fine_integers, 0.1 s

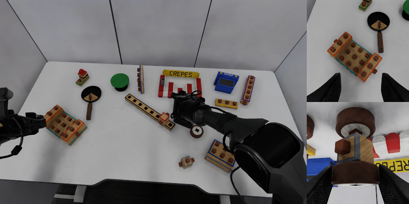R 460 -133 79, 65 -27 -71, 38 93 -1, 51. L 236 346 251, 63 11 -77, 18 -98 0, 46. Camera 20 -8 695, 56 4 -83, 7 -100 0
45981,-13338,7875,4525,23273,-1979,5116,23619,34623,25134,-28880,-2625,-10405,4640

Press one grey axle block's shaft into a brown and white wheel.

45956,-13251,7622,4611,23252,-2006,1032,23614,34641,25127,-28883,-2654,-10405,4764
